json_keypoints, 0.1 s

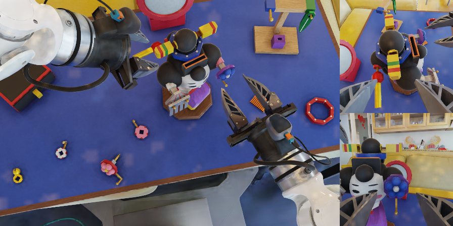R 343 -146 370, 94 34 -2, 34 -94 0, 49. L 408 21 451, 21 -64 -74, -97 -23 -8, 49. Camera 78 31 1036, 34 -5 -94, -15 -99 0
{"right": {"points": [230.6, -186.8, 371.8, 331.4, -113.1, 369.7, 355.2, -178.1, 369.6]}, "left": {"points": [382.9, 97.7, 540.2, 375.1, 13.1, 448.8, 441.7, 29.1, 454.1]}}

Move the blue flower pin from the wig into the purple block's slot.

{"right": {"points": [230.6, -186.6, 371.8, 331.3, -112.5, 369.7, 355.3, -178.2, 369.6]}, "left": {"points": [385.6, 87.9, 540.7, 378.8, -1.2, 453.3, 446.1, 17.2, 457.3]}}
